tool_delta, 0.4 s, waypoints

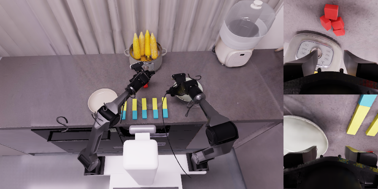R 195 806 553, -8 88 46, -99 0 -16, 60. L -21 799 680, -3 72 70, -94 21 -26, 51. Camera 913, -2 83 56, 100 3 0

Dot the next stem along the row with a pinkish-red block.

R500500500 L493473503501483497501
